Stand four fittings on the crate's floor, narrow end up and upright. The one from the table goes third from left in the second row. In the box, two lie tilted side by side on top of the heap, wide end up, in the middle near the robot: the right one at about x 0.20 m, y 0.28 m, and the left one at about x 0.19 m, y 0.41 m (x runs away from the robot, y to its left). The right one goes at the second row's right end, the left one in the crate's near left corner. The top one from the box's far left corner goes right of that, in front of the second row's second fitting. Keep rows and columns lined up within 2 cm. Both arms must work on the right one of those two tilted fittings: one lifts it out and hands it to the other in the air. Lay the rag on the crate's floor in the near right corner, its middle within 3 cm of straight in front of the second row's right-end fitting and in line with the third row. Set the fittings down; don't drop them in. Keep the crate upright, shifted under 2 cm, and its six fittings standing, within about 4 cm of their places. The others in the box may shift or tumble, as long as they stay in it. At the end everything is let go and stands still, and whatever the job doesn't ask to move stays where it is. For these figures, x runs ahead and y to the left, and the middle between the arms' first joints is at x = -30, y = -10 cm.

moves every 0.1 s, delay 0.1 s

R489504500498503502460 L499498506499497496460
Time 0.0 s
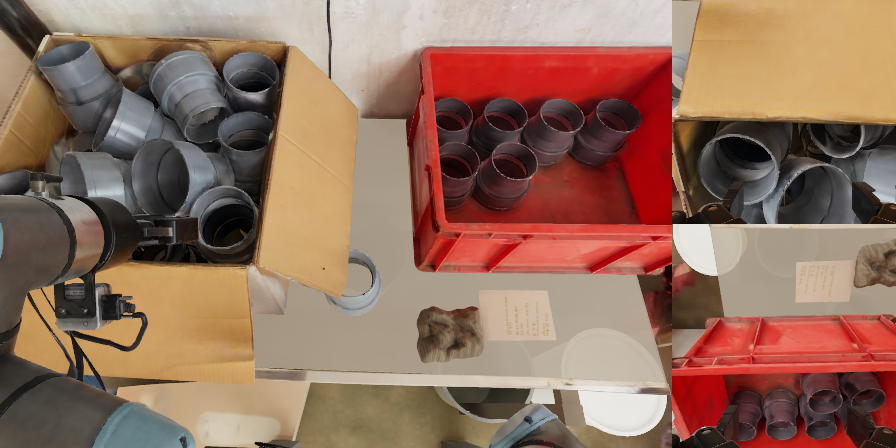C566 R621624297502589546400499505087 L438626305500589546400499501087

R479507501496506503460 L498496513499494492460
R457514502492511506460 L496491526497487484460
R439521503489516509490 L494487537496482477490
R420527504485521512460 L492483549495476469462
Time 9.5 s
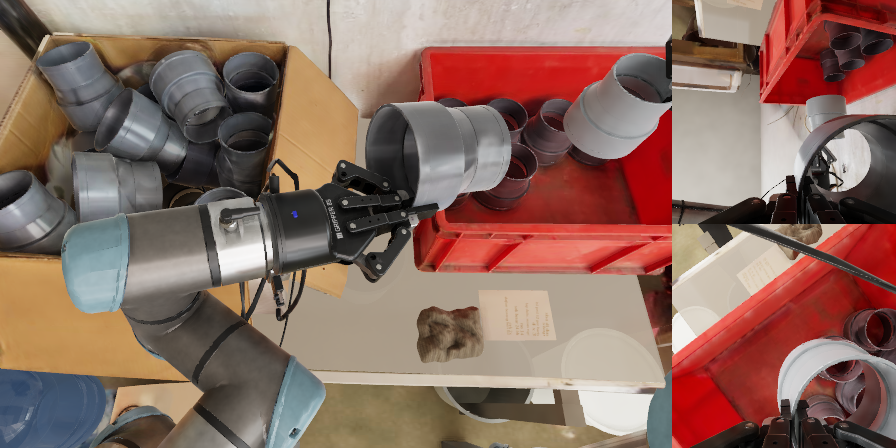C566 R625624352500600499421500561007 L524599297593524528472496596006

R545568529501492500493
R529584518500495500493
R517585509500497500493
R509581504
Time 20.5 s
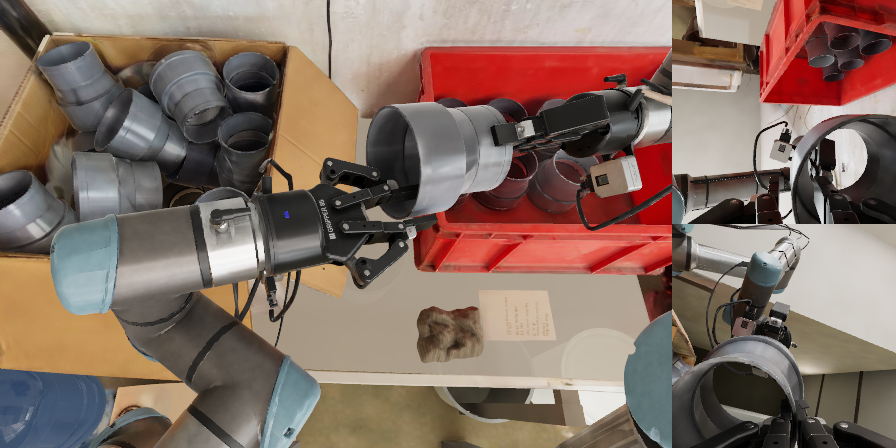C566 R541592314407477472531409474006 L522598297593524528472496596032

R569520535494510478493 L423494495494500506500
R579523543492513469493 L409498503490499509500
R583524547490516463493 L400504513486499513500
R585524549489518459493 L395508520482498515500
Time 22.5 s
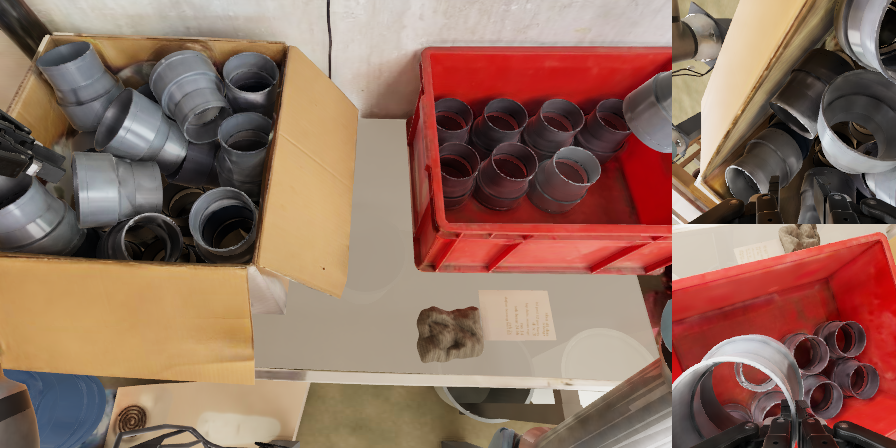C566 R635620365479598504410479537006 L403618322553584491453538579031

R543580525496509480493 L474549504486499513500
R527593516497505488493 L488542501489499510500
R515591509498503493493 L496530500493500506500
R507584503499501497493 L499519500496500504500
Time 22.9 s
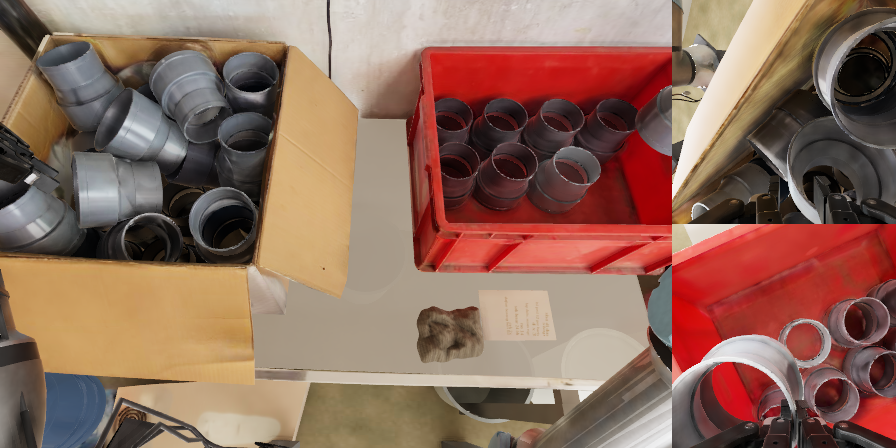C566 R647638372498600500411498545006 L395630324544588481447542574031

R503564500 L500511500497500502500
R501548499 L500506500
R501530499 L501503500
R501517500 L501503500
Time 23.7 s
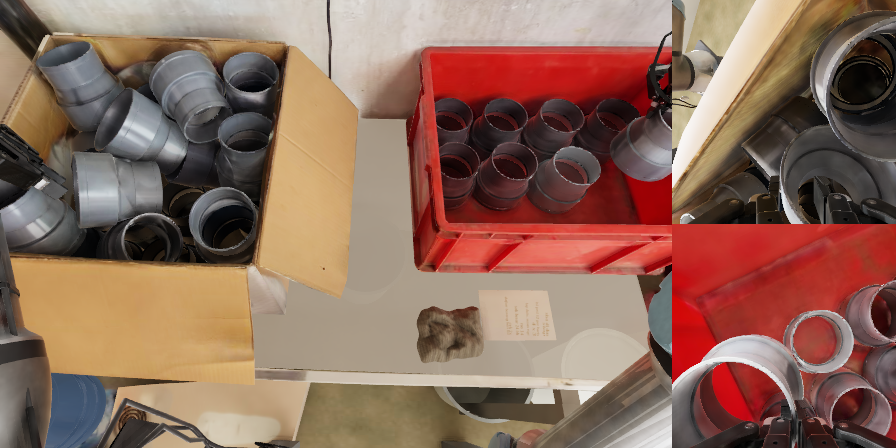C566 R648658373500600500411500546006 L395633324541588478446543572031

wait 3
R503508500 L506503497500499501500
R505518499501501499493 L512506493500498502500
R508532499 L516511491500497502500
R510544499 L519515489500497502500
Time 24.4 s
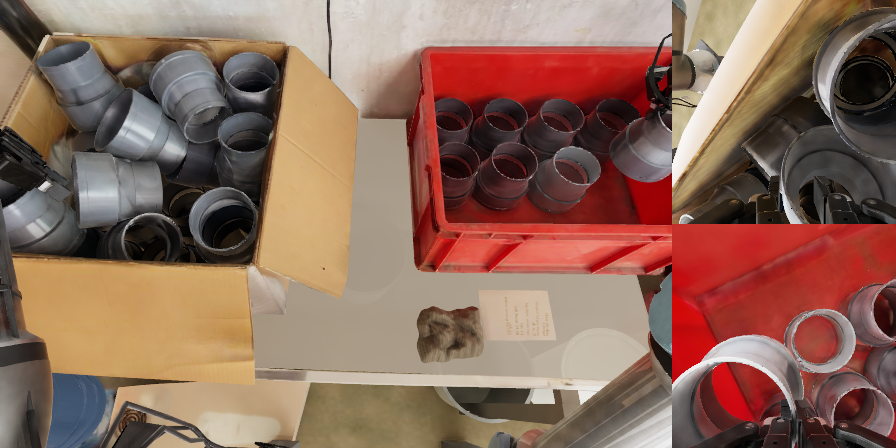C566 R648660373500600500411500546006 L396634323541588478445543572031

R509551499 L518519490
R507555499 L516522491
R505557500 L514523493
R503560500 L512522494
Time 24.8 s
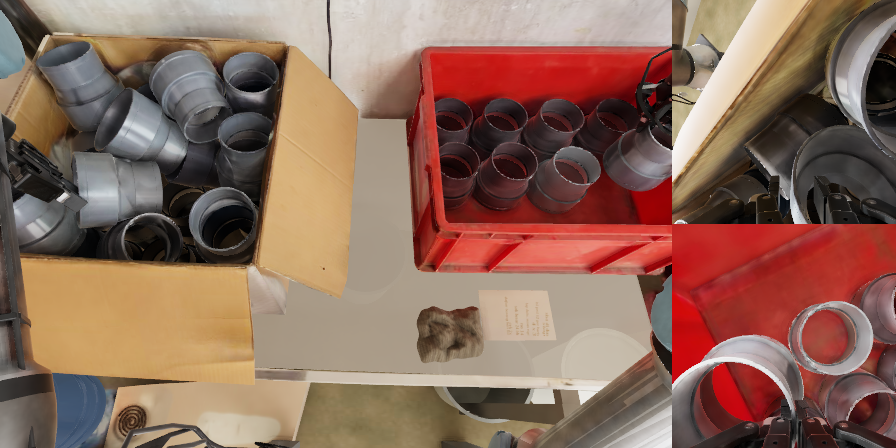C566 R650671372501600501411500546006 L400639321540589478443543570031

R501559500 L509517495501500501468
R500559500 L507513497501500501468
R500553500 L504508498501500500468
R500547499 L503504499
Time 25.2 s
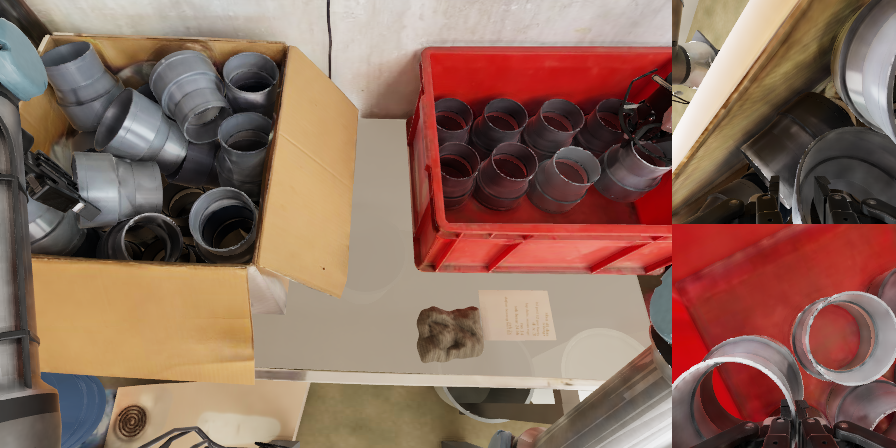C566 R651684372501600501411500546006 L403644319540589479443543570025

R500539499 L501501499500500500481
R500532499 L501500500500500500491
R500524500500500500515 L501499500500500500491
R500518500500500500515 L500499500500500500491
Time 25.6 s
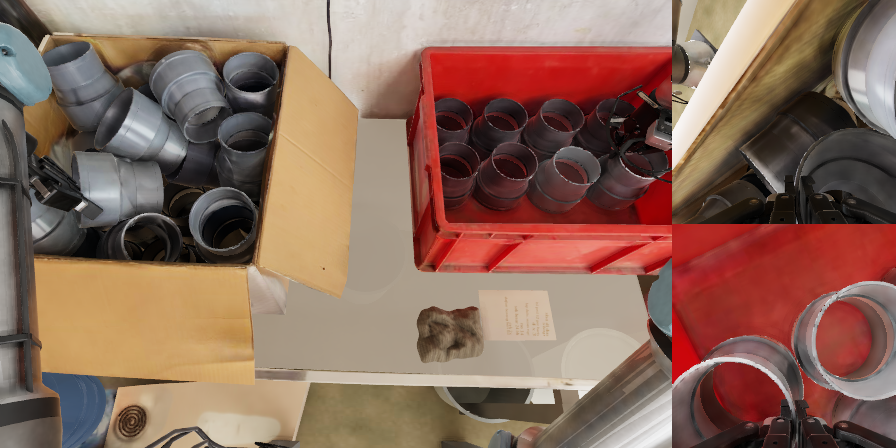C566 R651693372501600501411500546006 L403644319540589479443542570008

R500512500500500500515
R500508500500500500515
R500506500500500500512
R500505499
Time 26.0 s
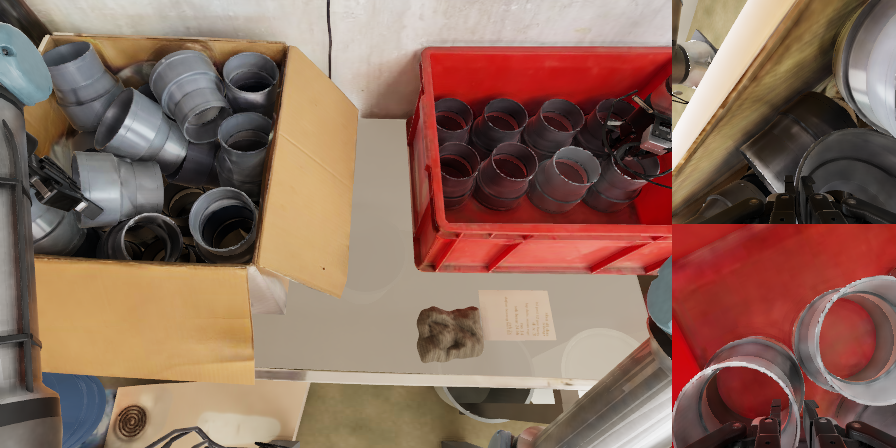C566 R651696372501600502411500546021 L403644319540589479443543570008

R500504499
R500503499
hold
hold
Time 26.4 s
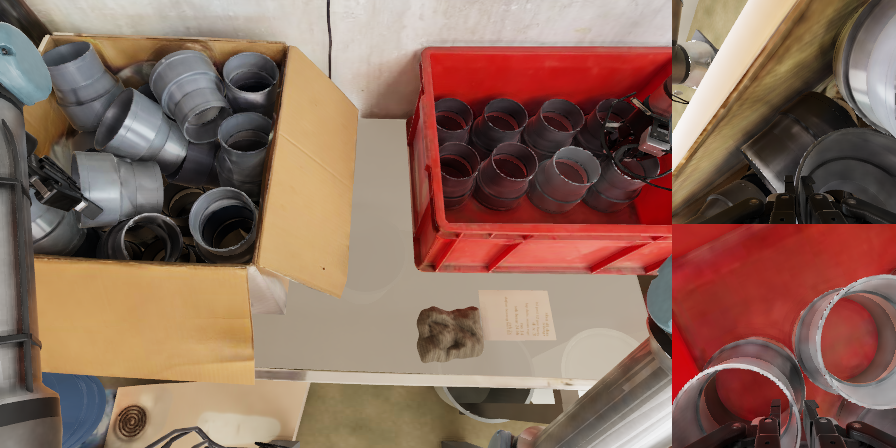C566 R651697372501600502411500546022 L403644319540589479443543570008

hold
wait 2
R500489501 L502490500
R500479501 L503480500
R500458501500499502500 L506462500
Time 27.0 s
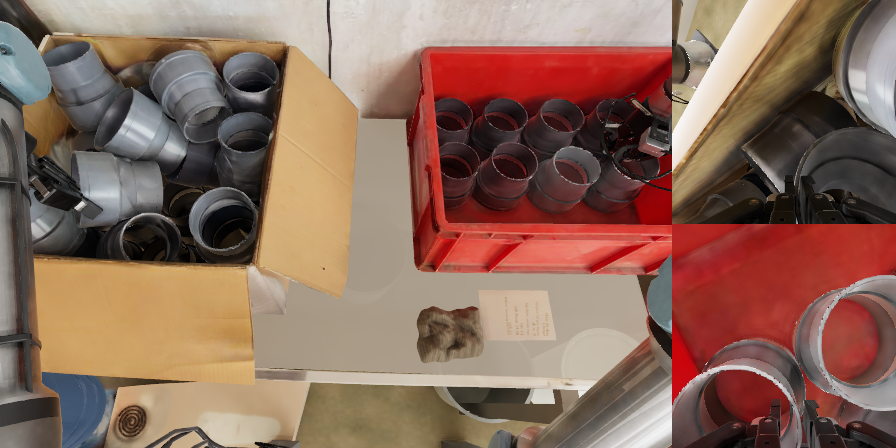C566 R651697372501600501411500546022 L403644319540589479443542570008

R499439501501498504500 L508447499
R499419501502496510500 L512434499500501497492
R498406501502494515500 L515425499500502494492
R493397499503492520500 L523416500500503487491
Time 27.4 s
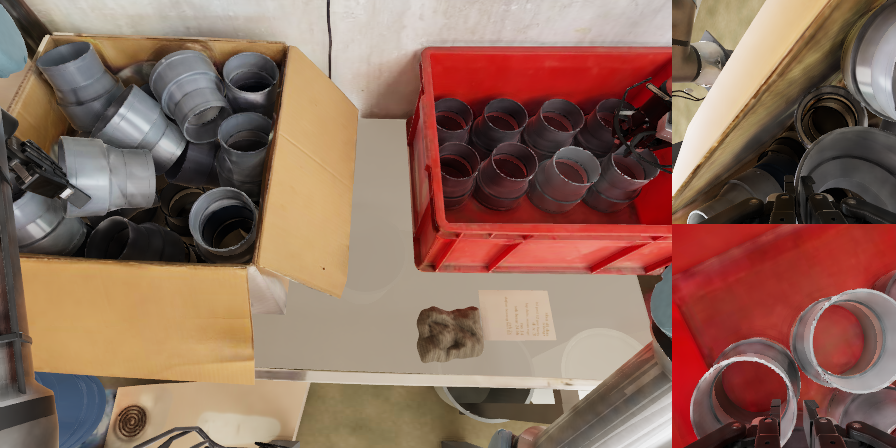C566 R651685372497600501411497545022 L404632319541589479443542571008

R487392498503490523500 L531409501501504481491
R471395495504489525514 L547415503501505476491
R456399493504488527514 L560424506501505472491
R437415489504488527514 L577446510501505471491
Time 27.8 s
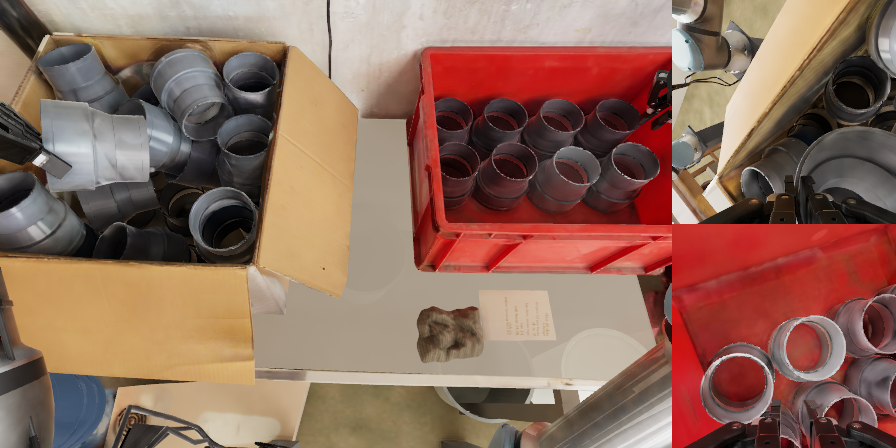C566 R648661372479598502410480538022 L412611320552583478452549573008

R422428487504489528514 L591466514501505471491
R410442485504489527506 L599487516501505472491
R402450484504490526500 L604502518501505473491
R397455483504490525500 L607511518501505474492
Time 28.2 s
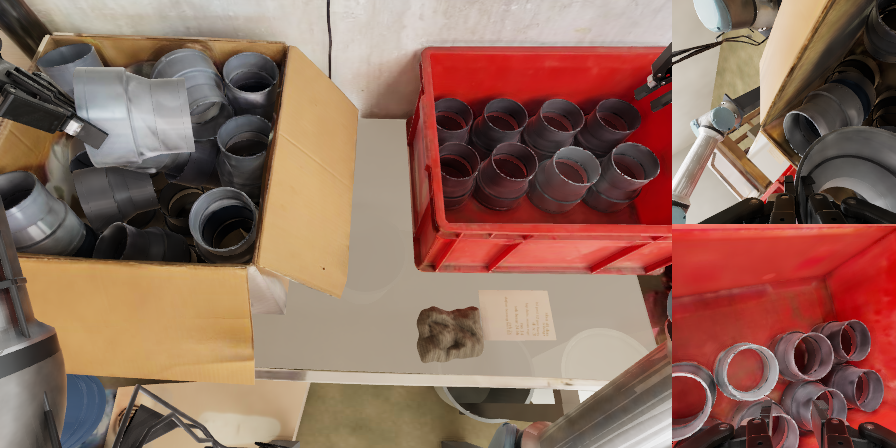C566 R631643369457590502414458528036 L432602323569568477468558575008

R395459483504490525500 L608517518501505474492
R394462482503489525500 L608520518501505475492
R394462482503489524500 L608522518501505475492
R394463482503489524500 L608522518501505475492
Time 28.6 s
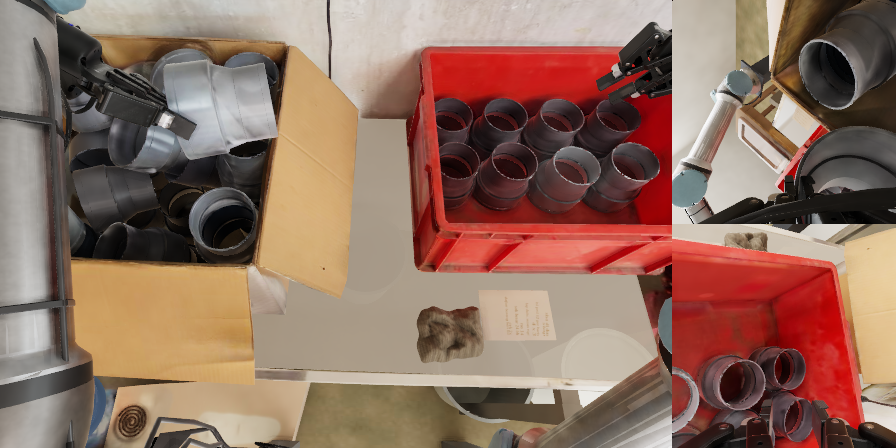C566 R606634365438579500423440520036 L457605328581552474484562577008

R394463481503490524500 L608522518501505475492
R394463481503490524500 L604522517501504476492
R394463481503490525500 L600521516501504477492
R395469481503490524500 L586519514500504481492
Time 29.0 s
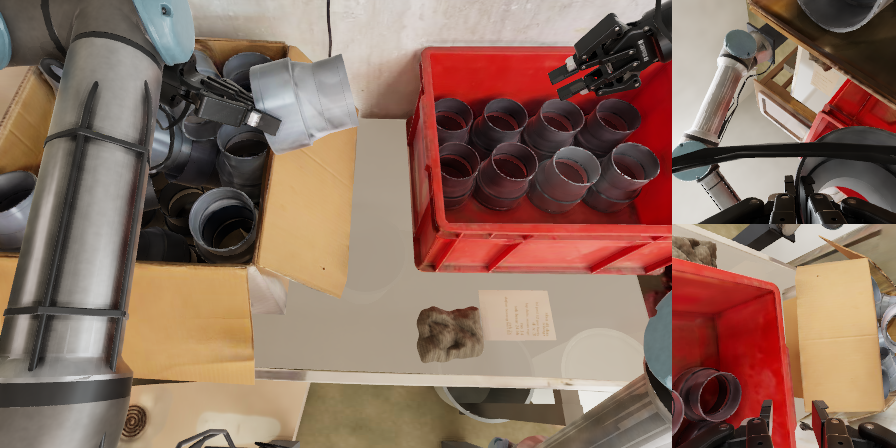C566 R581625361424565495435425512036 L483610333589535471501563578008

R397474481503490524500 L573517512500503484492
R408485483503491521500 L554513509500502488492
R419493485503492519500 L540510506499502491492
R438499489502494514500 L526507503499501495492
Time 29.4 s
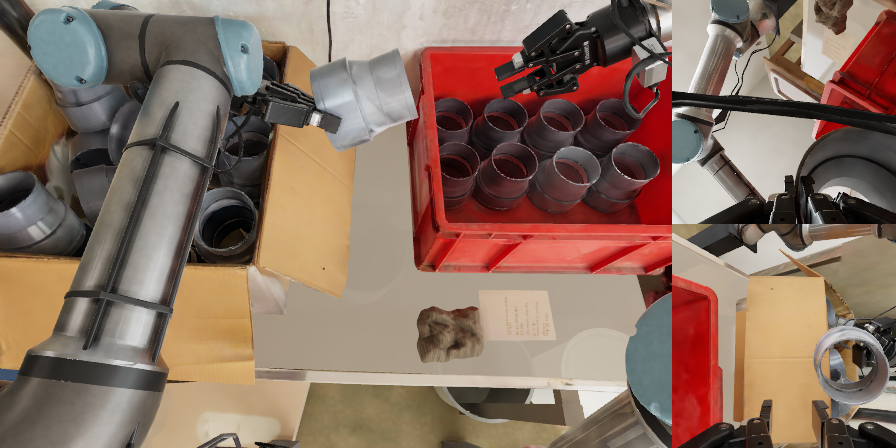C566 R557619357413549490450413505036 L501614336593522469511561578008

R454502492502496510500 L515505502499501497492
R471502494501497507500 L509504500
R482502496501499504500 L505503500
R490500497 L503502500
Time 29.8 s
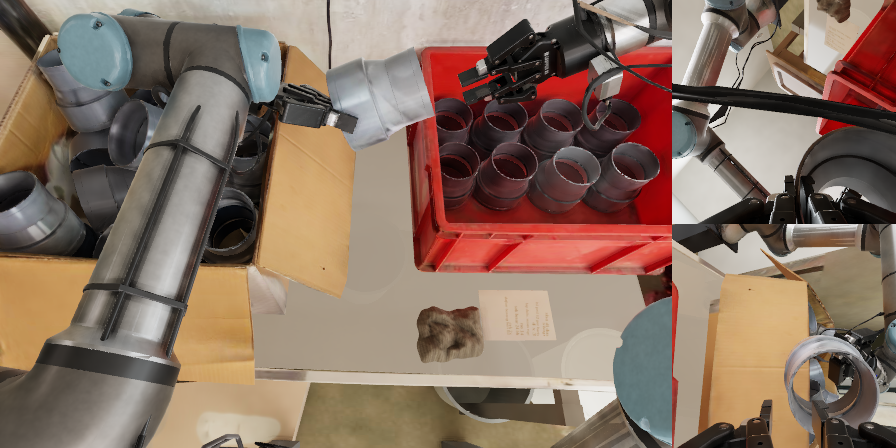C566 R545620355409540487459409502036 L506615337593519468514561578008

R494500498 L502502500
R497498499 L501502500
R497498499
R498498499
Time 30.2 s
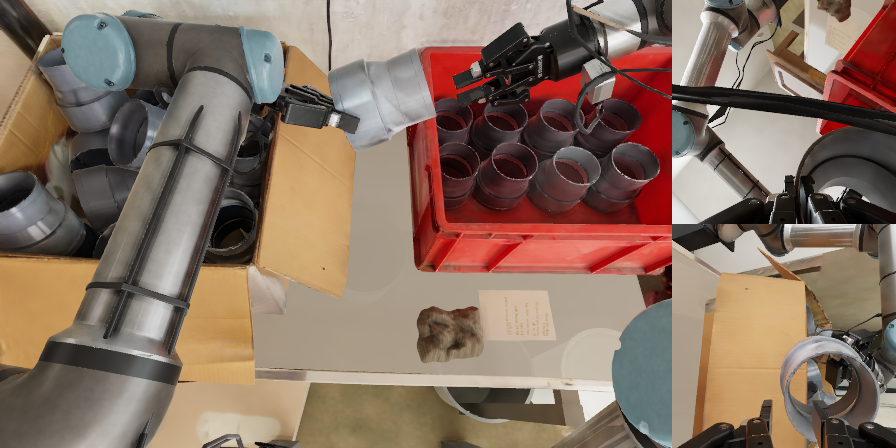C566 R543620355409539487460408502036 L506615337593519468514561578008

R499498499
hold
hold
hold
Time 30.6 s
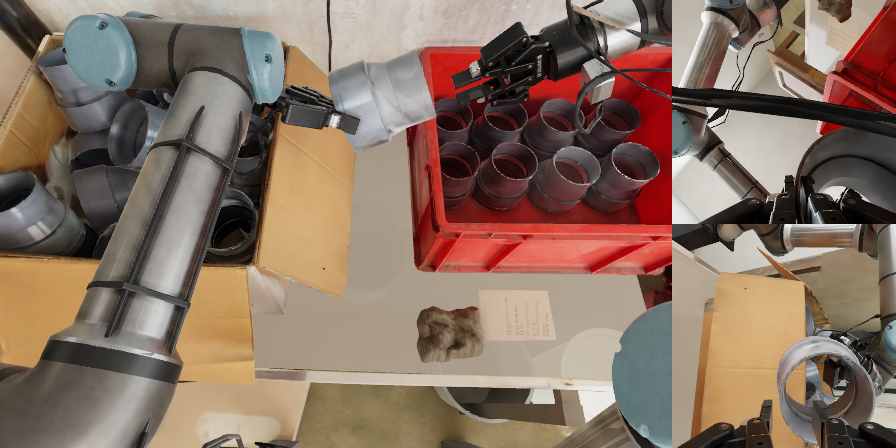C566 R543620354409539487461408502036 L506615337593518468515561578008

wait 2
R492507499500500503500
R483514498500501505500
R471520496500502506500
R461523495500502506500
R460521495500502505500
R461518495500501503500
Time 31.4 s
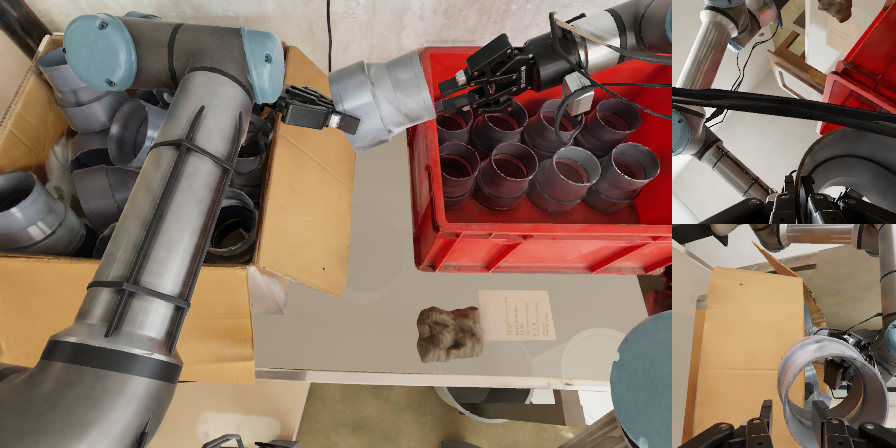C566 R537623354407535488465407502036 L506615337593518468515561578008

R470513496500500502464
R478509497500500501464
R487505498500500500464
R493503499
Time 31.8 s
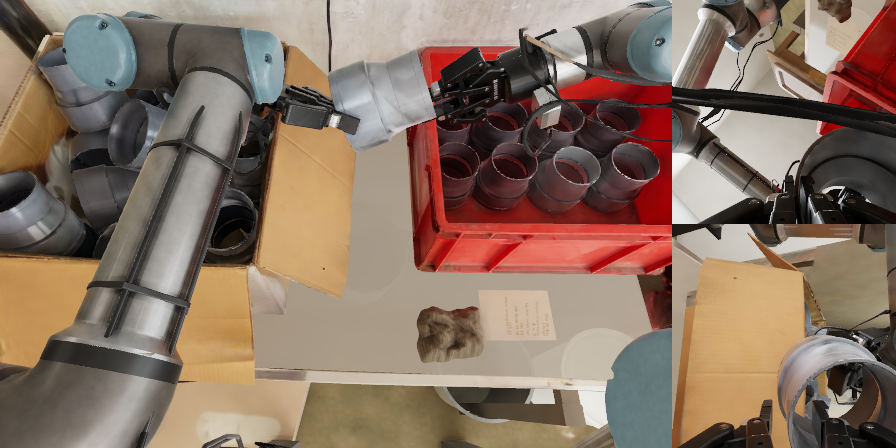C566 R529627353406533488466406502031 L506615337593518468515561578008

R496501499500500500473
R498501500500500500488
R498500500500500500490
R499500500500500500490
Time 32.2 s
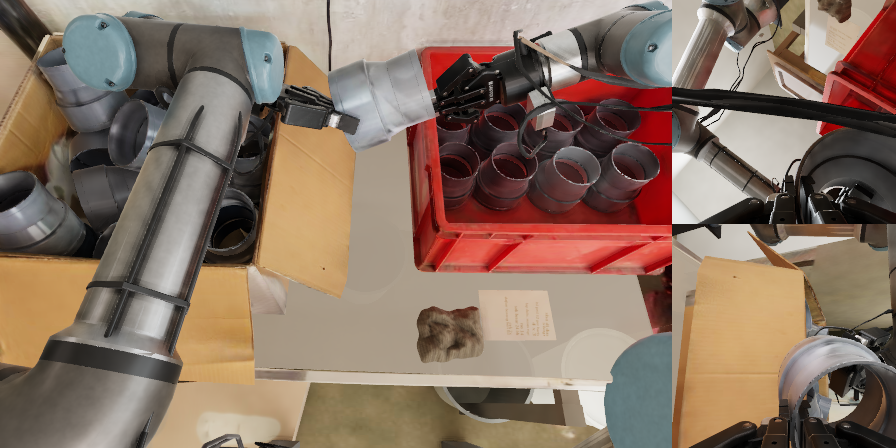C566 R528628353406533488466406502009 L506615337593518468514561578008

R499500500500500500490 L500499500500500500523
L500499500500500500523
L499499500500500500523
L499499500500500500523
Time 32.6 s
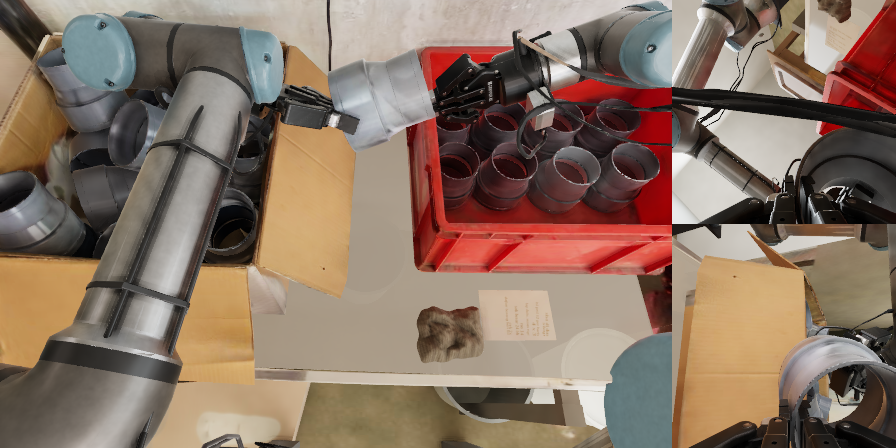C566 R528628353406533488466406502009 L506615337593519468514561578013

R510496501 L489498504500500500514
R519493502 L478496507
R530491502502498497490 L458493515500499501505
R539490503504497493490 L441490522499497502505
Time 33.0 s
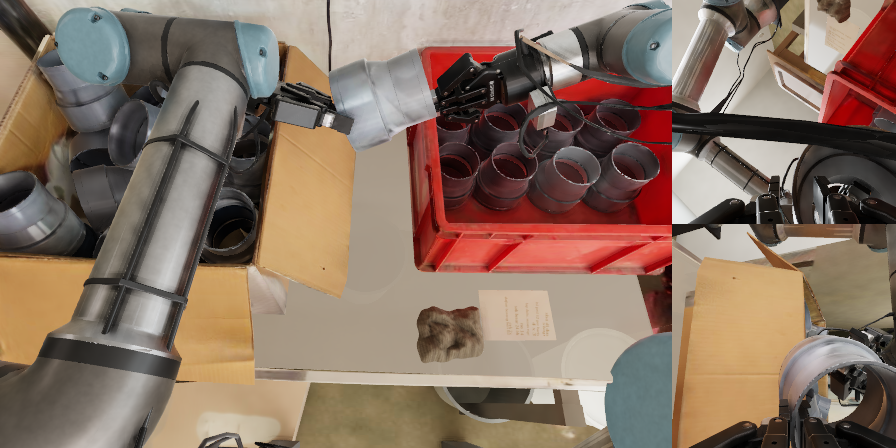C566 R529627352406533488466406502009 L504614337593519468514561578031

R541493501507493487490 L423487531498490509500
R541495499509490481491 L411485538496483515500
R542497497512487475490 L403484544495476521500
R544498496515484469490 L398484548494471525500
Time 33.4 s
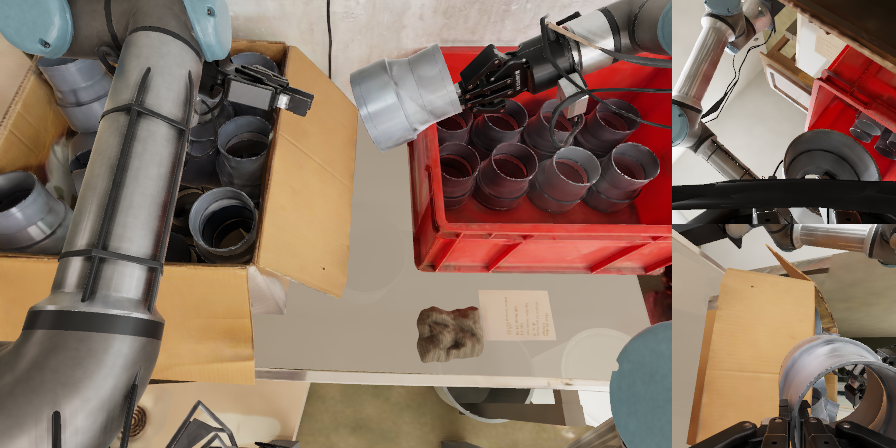C566 R538624352411543485458410495009 L487611344594524474505563578036

R546499496517483466491 L396485549494468527500
R547499496518481463490 L394486550494466529500
R547499496519481462490 L393489551494465529500
R547498496519480461491 L391492551494465530500
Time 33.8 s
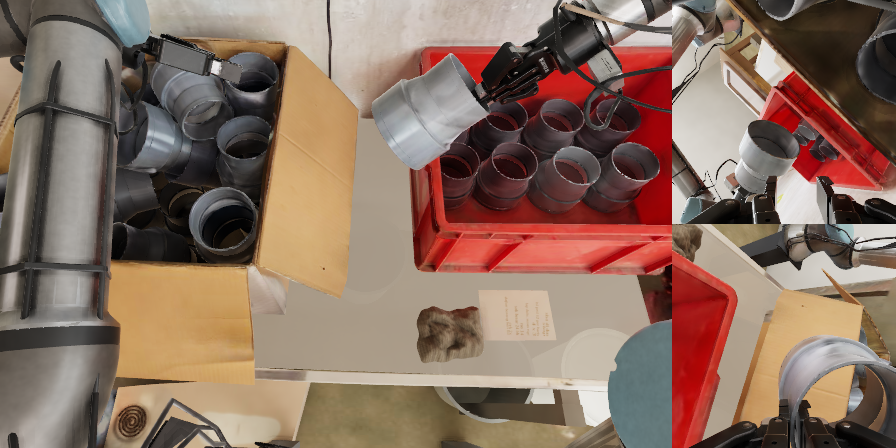C566 R548624351428567481437426477009 L463608356590544495473564572036

R548496496520480461490 L390496551494465530500
R548495496520480461491 L389501551494465530500
R548495496520480462491 L389505550494465530500
R548495496519480462491 L389509549494465530500
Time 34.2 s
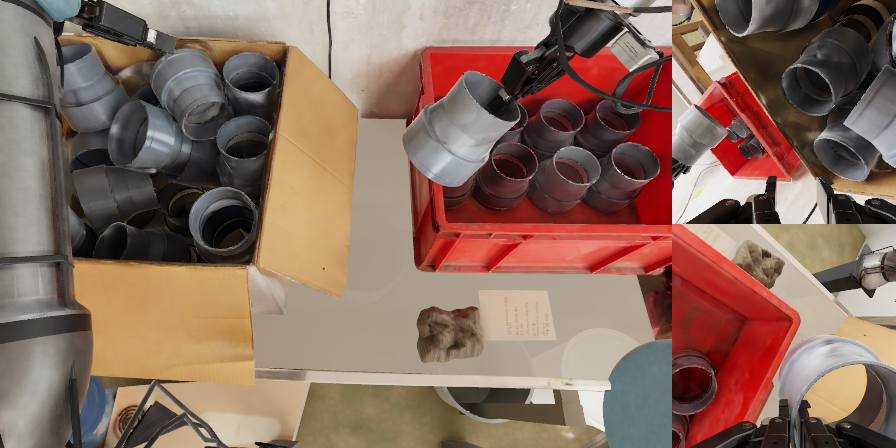C566 R560624349457589484423454455009 L437607368574565516439556556036

R543504496517482466490 L389513549494465529500
R539513497515484470491 L389516548494465529500
R531532497512488476490 L395523545494465529500
R525549498509491481490 L402530543494465529500
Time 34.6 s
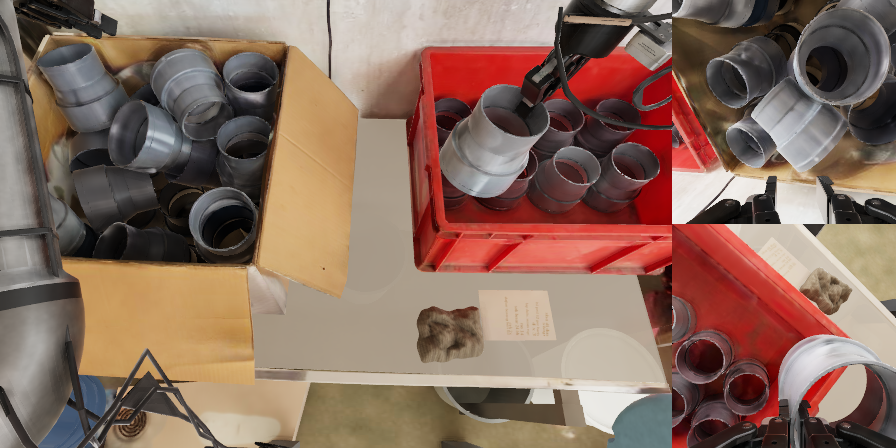C566 R570625348486599494423485438009 L411610379548582530414539532036

R517567498506494487491 L423541537495468527500
R511581499504496492491 L442549531495471525500
R506580499502498496491 L464546524496477520500
R503576499 L480543517497483515500
